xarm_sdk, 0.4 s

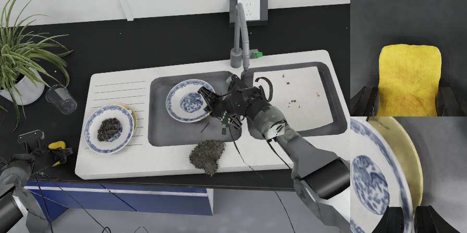R 472 38 71, 35 45 -82, -45 -69 -57, 7. L 337 555 27, 50 17 -85, 31 -95 0, 44. Camera 19 -8 855, 48 17 -86, 7 -98 -16
right.set_servo_cartesian([472.2, 38.3, 70.9, -145.3, -2.1, -34.3])
right.set_gripper_position(60)
left.set_servo_cartesian([336.7, 554.5, 27.0, -179.7, -32.1, 17.9])
left.set_gripper_position(384)

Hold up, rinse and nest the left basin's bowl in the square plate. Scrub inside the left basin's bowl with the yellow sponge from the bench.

right.set_servo_cartesian([481.4, 38.0, 120.1, -128.0, -3.7, -50.1])
right.set_gripper_position(0)
left.set_servo_cartesian([340.9, 533.0, 131.0, -182.9, -32.1, 8.5])
left.set_gripper_position(349)
